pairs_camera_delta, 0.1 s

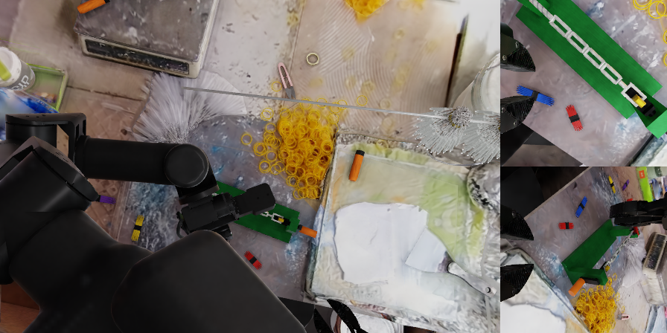R 163 312 1083, -48 -56 67, 81 -58 9, 29. L -66 156 1120, 5 32 95, 36 88 -31, 30. Camera 1229, 0 -16 -99

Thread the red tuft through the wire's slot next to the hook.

R: position x=+0 y=+0 z=+0 grip=+1 | L: position x=+8 y=+14 z=+10 rotation rx=-1.6 ry=-6.2 rz=-20.8 grip=-1
